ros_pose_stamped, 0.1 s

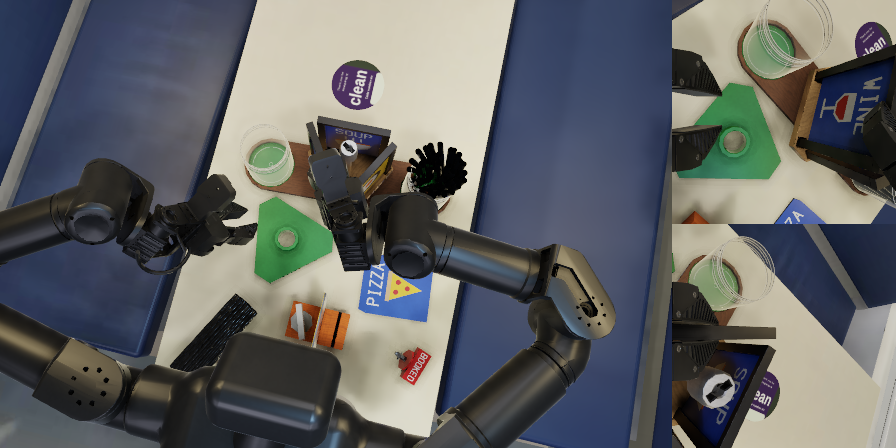R 450 25 210, 59 37 -72, 53 -85 0, 14. L 320 155 163, 32 -30 -90, -67 -74 1, 29. Camera 166 -68 1259, 17 4 -98, 22 -98 -1
right_pose: {position: {x: 0.4503, y: 0.0247, z: 0.2098}, orientation: {x: -0.891, y: -0.256, z: -0.360, w: 0.102}}
right_gripper: {position: 0.0142}
left_pose: {position: {x: 0.3202, y: 0.1546, z: 0.1633}, orientation: {x: 0.909, y: -0.351, z: 0.209, w: 0.084}}
left_gripper: {position: 0.0290}

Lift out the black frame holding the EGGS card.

right_pose: {position: {x: 0.4472, y: 0.0229, z: 0.2030}, orientation: {x: -0.896, y: -0.258, z: -0.349, w: 0.100}}
right_gripper: {position: 0.0000}
left_pose: {position: {x: 0.3202, y: 0.1545, z: 0.1635}, orientation: {x: 0.909, y: -0.351, z: 0.210, w: 0.084}}
left_gripper: {position: 0.0303}
